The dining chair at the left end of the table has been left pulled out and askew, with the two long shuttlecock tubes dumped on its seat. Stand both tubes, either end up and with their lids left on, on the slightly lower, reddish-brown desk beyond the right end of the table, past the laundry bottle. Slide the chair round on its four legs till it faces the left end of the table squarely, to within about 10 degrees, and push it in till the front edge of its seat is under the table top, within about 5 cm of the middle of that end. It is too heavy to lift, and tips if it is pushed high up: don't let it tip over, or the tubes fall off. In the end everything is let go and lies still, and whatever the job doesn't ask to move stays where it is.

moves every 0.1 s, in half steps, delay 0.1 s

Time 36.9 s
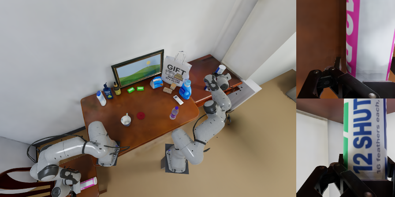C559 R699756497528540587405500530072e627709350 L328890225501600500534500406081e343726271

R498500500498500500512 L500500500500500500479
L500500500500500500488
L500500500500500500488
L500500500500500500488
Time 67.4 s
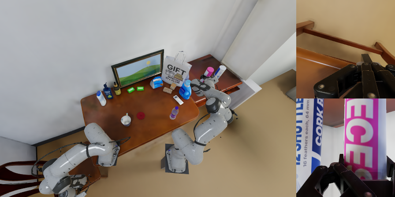C559 R666757488528540587405500531066e624688345 L332899216493600495435492424000e357736252

L489506508
L489506508
L489506508
L489506508
L489506508
L489506508
L489506508
L489506508
L489506508
R500498500500500500523 L494498499502502502540
R500498500500500500523 L500492490502502502540
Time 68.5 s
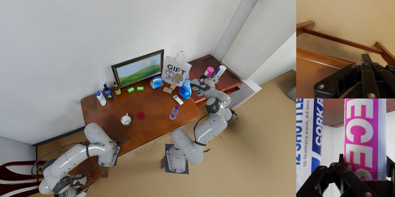C559 R666757488528540587405500531066e624688345 L332899216493600495435492424002e357735252

R500500500500500502522 L509476469504500503540
R500502500498500502513 L520462450505500505540
R496502485 L507436440516500515540
R490498472493500503500 L491412430525498524540
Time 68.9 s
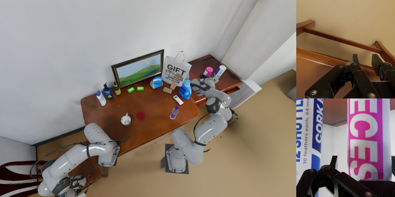C559 R666755488528540587405501531089e624687344 L332896215492600498436493424036e359731249

R482486445489500504500 L476388419531496533540
R474472421487500506500 L472374409535496538540
R465462401485498506500 L472372405534494540530
R461458387483498505500 L474380407533494537521
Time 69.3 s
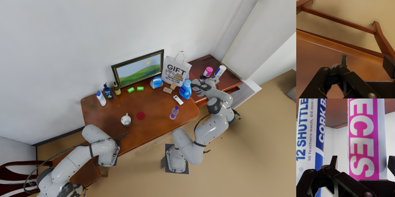C559 R664752481528543586405500531088e623679339 L324878208473594521438499422077e371718239

R460466389481498507500 L466404416529492535512e546472475
R462474395480500509500 L456430418525490532500e522504487
R466482416485500508500 L432462419522486530500
R474488433487502508500 L412486418518484529500
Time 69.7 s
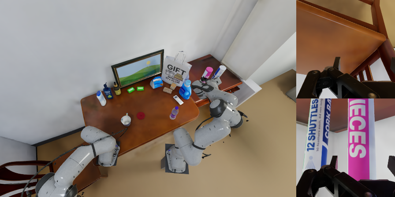C559 R660746469527548583405502530088e619668330 L317862205457582537439504421089e379711234

R482498459491502507500 L404504414516482527500
R490502476495502507500 L402518412516478525500e481622507
R493504491499502508500 L414526412513478522500e478626511
R496504497499502508500 L428532414509480520500
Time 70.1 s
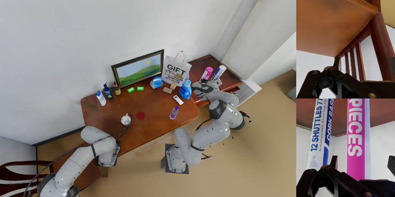C559 R658745462527552581404503529088e615661325 L301855202442567547443508418089e378718234

R500504500501502508500 L445536421504484513500
R502500502501502508500 L461536425501486508500
R502500502501502506500 L480536430495488503500e483580518
L492534434492490501500e483564518
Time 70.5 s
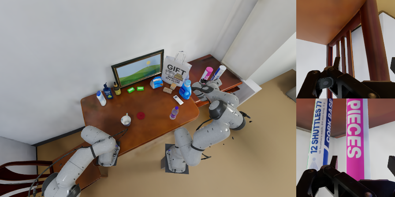C559 R657746462526553581405501530088e615661325 L293855200437560548446510417089e376725235

R501498504 L501534439490492498500
R501498504 L503532444488494498500
R501496504 L507530444488494498500
R501496504 L509530445488494498500
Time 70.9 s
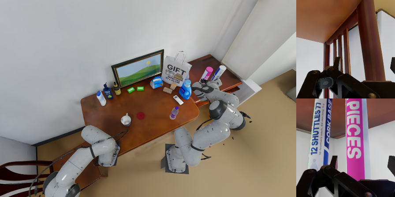C559 R657746462526553581405500531088e615661325 L292856198435560548447510416089e375729236

R501496504 L506524448490496498500
R501498504 L497512455490498500500
L486496461491498503500
L481484469493500503500
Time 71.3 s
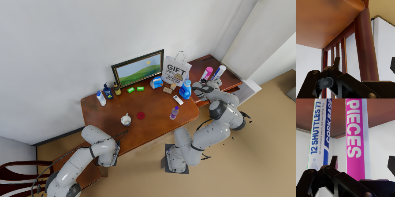C559 R658745462526553581405500531088e615661325 L295861194436562545449509415089e375733237

L485482477
L492486487
L501494496
L506500503
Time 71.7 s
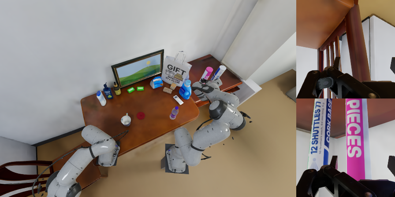C559 R658745462526553581405500531088e615661325 L292859191435562544448506414089e375734237

L507502505
L505502505
L503500505
L504498503
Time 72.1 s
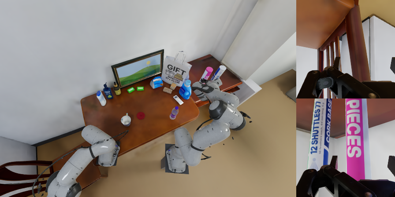C559 R657745462526553581405500530088e615661325 L292860191435562544449507414089e375734237

L504498503
L504498503
L504498503
L504498503
L504498503
L502496502
L502496500
L502496500
L502496500
L500496500
L500496502
L498496502
L498496502
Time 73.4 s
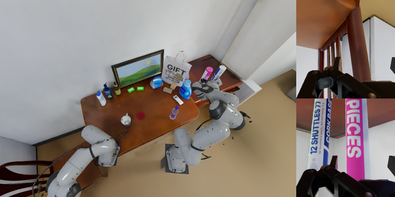C559 R657745462526553581405500530088e615661325 L293860191435562544449507414089e375734237

hold
hold
hold
hold
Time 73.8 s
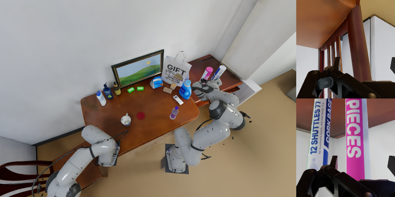C559 R657745462526553581405500530088e615661325 L293859192435562544449507415089e375733237

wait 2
L493510509
L485518518
L474534535
L465548545
L460560547e465542533
L457564544e462548537
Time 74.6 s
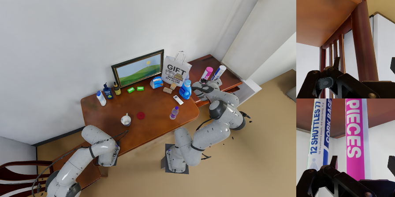C559 R657745462526553581405500530088e615661325 L290861197435560546448509415089e373734238

L463556531494498499500
L469546516492498499500
L475536504492496501500
L480532501492496501500
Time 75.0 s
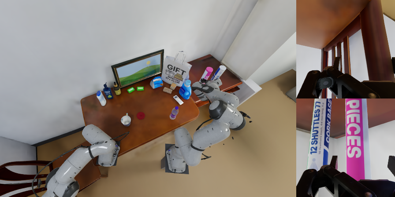C559 R657745462526553581405500530088e615661325 L286866205436561547448510415089e370737241

L479534503494498501500
L476536509494498501500
L476536512494498501500
L473538516494498501500
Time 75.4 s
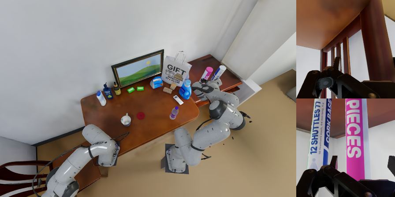C559 R657745462526553581405500530088e615661325 L284867205435561546448509415089e369738242

L475536520e478532527
L476534527e476528527
L479532531
L484530536
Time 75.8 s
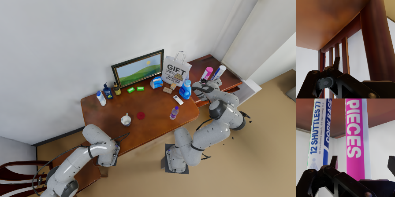C559 R657745462526553581405500530088e615661325 L282869207434561544450508414089e368739243

L487528543
L490528549
L491526555
L492526564
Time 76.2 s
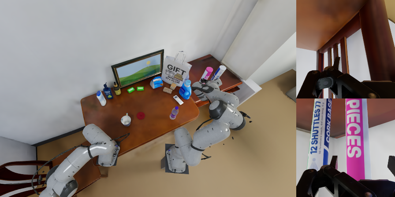C559 R658745462526553581405500530088e615661325 L281869207433561542451507413089e366739244

L493524570500506498500
L492524578500506498500
L491522584502508498500
L488522589504510499500
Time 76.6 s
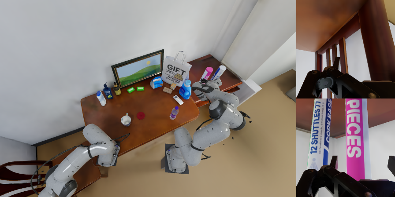C559 R658745462526553581405500530088e615661325 L280870208433562540452505412089e366738244

L483520597504512499500
L480520602506514499500
L477518608506514499500
L475518611506514499500
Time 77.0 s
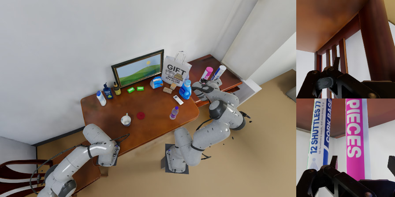C559 R658745462526553581405500530088e615661325 L280870211433562541452506413089e365737245

L474516613506514499500
L475514611508514499500
L475512609508514499500
L478508606508514499500
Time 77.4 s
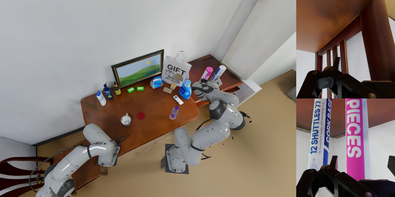C559 R658745462526553581405500530088e615661325 L277871217435562543450508414089e363736246

L478508604507514497500
L480506602507514497500
L480504602507514497500
L480504604507512495500
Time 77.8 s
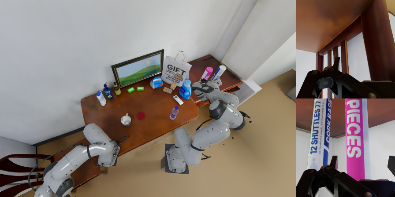C559 R658745462526553581405500530088e615661325 L276872221436562545449509415089e361736248

L482504604507512495500
L482502604507512495500
L482502602509512495500
L484502603509512493500
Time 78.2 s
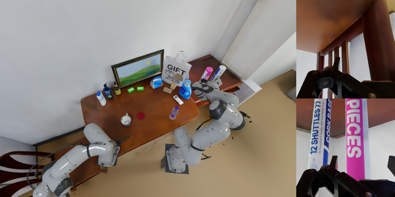C559 R658745462526553581405500530088e615661325 L275872227438563547447510416089e359734249

L484500603509512493500
L486502603509512493500
L488500603509510493500
L488500603509510493500
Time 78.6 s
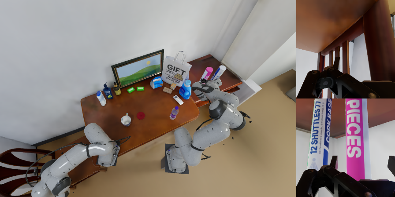C559 R658745462526553581405500530088e615661325 L274871232441564549446513417089e357733251

L488500603509510493500
L490500604507510493500
L490500604507510493500
L490500604507510495500
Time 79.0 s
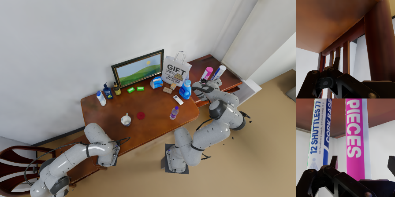C559 R658745462526553581405500530088e615661325 L273871238443565550445515418089e356731252

L492500602507510495500
L493498600507510497500
L494500590506508499500
L493500582506508499500
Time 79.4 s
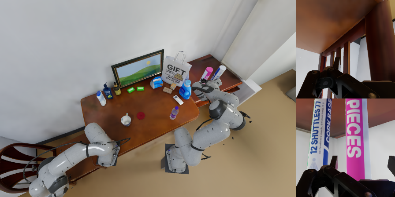C559 R658745462526553581405500530088e615661325 L272871243444566551445516418089e354730254

L495498562506508499500
L495500546506506501500
L495500536506506501500
L495500534506506501500
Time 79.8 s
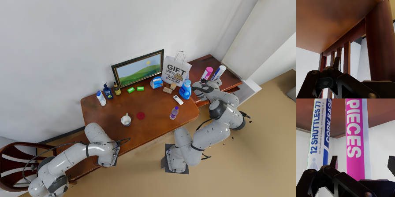C559 R658745462526553581405500530088e615661325 L272871244445565551444517419089e354729254

L494500527506506501500
L495498521506506501500
L494498515506506501500
L495498509506506501500
L493500507506506501500
L493502507504506501500
L493504507
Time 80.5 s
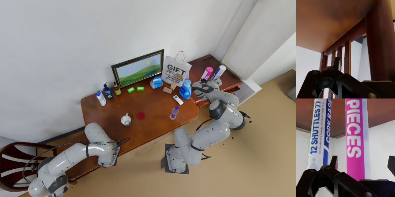C559 R658745462526553581405500530088e615661325 L272871244445565553443517420089e354729254

L493504507
L493506507
L493506507
L493506507
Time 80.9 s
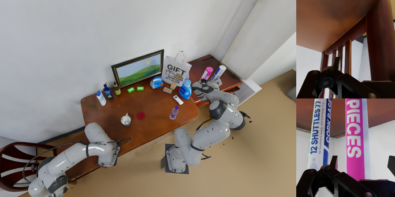C559 R658745462526553581405500530088e615661325 L272870244445564554442518420089e354729254

L493508507
L493510507
L493510507
L495508507
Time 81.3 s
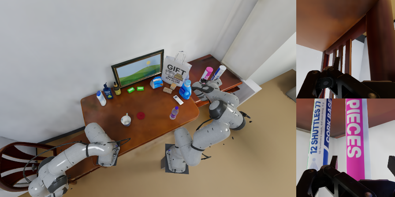C559 R658745462526553581405500530088e615661325 L272870244446564555442518421089e354730254

L497506508
L499504508
L501504508
L501502508
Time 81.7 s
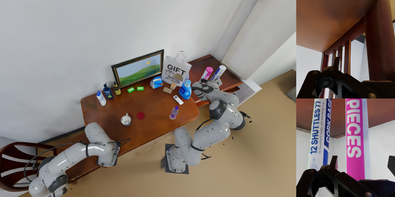C559 R658745462526553581405500530088e615661325 L272871244446564555442518421089e354731255

L501502508
L501502508
L501502508
L501502508
L501502508
L501502508
L502502516
L500502524500498498500
L501502531
L502502539
L503502547
L502502555502496500500
L505500561
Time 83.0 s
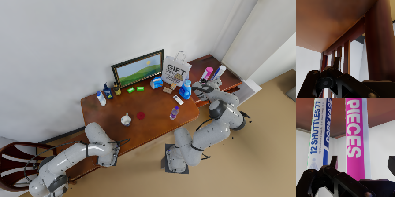C559 R657745462526553581405500530088e615661325 L271871244446565554443518420089e353731255

L506498568
L507498572
L507496576
L507494576500506500500
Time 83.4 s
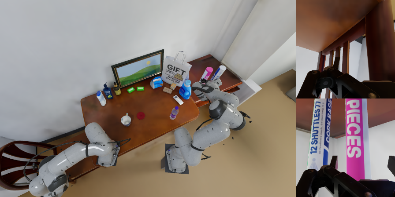C559 R657745462526553581405500530088e615661325 L270872247444564552445519419089e353731256

L507492576500506500500
L509490574500506500500
L509488574502506502500
L510486576502506502500
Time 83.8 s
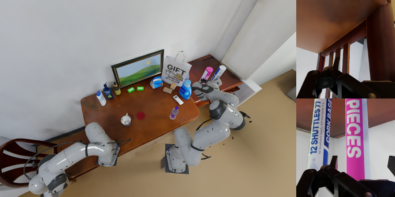C559 R657745462526553581405500530088e615661325 L269873251445565553444518419089e352731257

L512484579502506502500
L512484583502506500500
L513482585502508500500
L515482587502508500500
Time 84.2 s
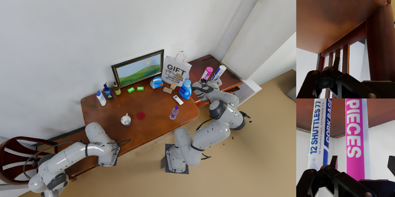C559 R657745462526553581405500530088e615661325 L269874255445565553444518419089e351730258

L515480585502506500500
L517480586504506503500
L519478584504506503500
L522478582502506500500
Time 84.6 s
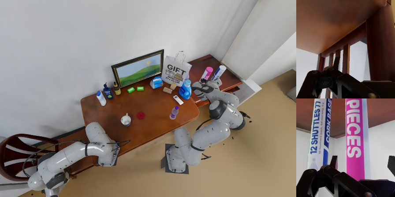C559 R657745462526553581405500530088e615661325 L268874261446565554443518420089e350730260

L522478582502506500500
L524478583
L524476581
L526476581
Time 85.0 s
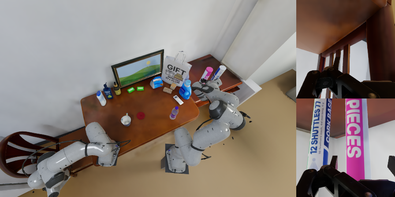C559 R657745462526553581405500530088e615661325 L268874267446565554442518420089e349729261

L526476581
L528476581
L528476583
L528474583
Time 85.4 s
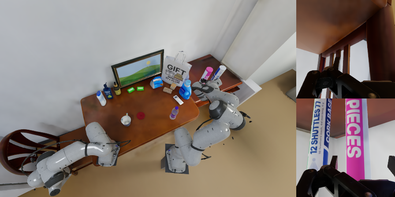C559 R657745462526553581405500530088e615661325 L269874271446565554443518420089e348728261

L528474583
L530474583
L532476584
L532476584
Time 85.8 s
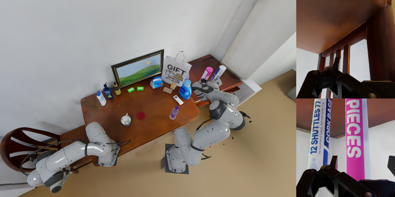C559 R657745462526553581405500530088e615661325 L269874277445564554443518420089e348727262

L532476584
L533476578
L531474572
L527474551
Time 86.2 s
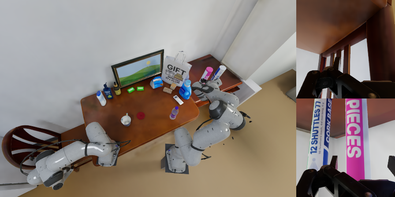C559 R657745462526553581405500530088e615661325 L270874282445564554442518420089e347726263

L523474534
L519474521e495464507
L519474519e495464505
L518474513
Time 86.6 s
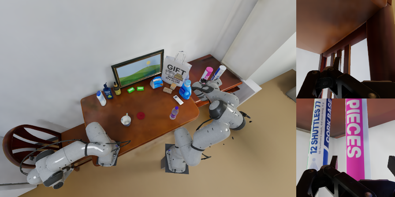C559 R657745462526553581405500530088e615661325 L271874282446564554442518421089e347726263

L515474506
L514474502
L513474496
L513474496
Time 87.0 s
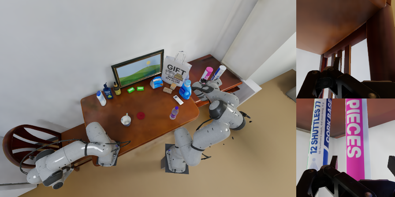C559 R657745462526553581405500530088e615661325 L271874282446564555441518421089e347726263

L513474496
L513474496
L513474496
L513476496
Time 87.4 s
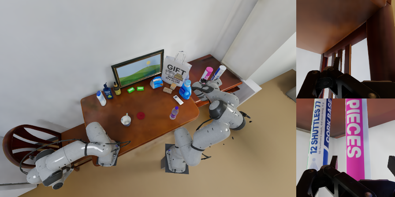C559 R657745462526553581405500530088e615661325 L271873282446564555441518422089e347725264

L512482498
L514490498
L514496498
L512500498
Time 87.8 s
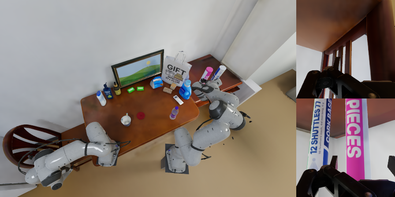C559 R657745462526553581405500530088e615661325 L271871282447564556440518422089e347722263

L512502500
L510502500
L510502500
L510502500
L510502500
L510502500
L510502500
L510502500
L510502500
L510502500
L514496490
L517490480500498498500
L523476459
L524464439
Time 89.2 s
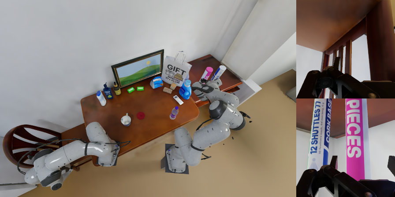C559 R657745462526553581405500530088e615661325 L272870281447564556440519422089e347721263

L528452421
L528444409
L536426398500494502500
L543414391500494502500
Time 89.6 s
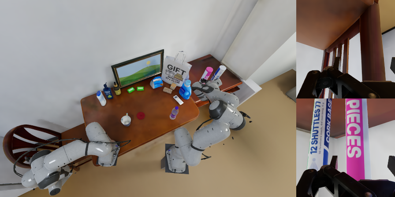C559 R657745462526553581405500530088e615661325 L277864273448564556440520422089e349714260

L548396400
L548382412
L543384430
L537390443
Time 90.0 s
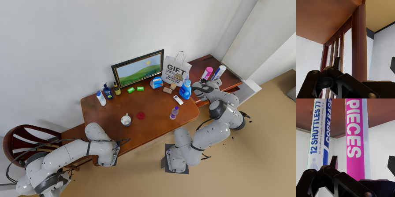C559 R657745462526553581405500530088e615661325 L284849260447564556441520422089e355701256

L529408456
L524424461
L515444466
L509460469
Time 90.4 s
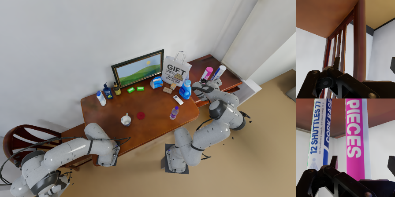C559 R657745462526553581405500530088e615661325 L290835255447564556441520422089e360688256

L500478472
L494492475
L490500474
L486504474
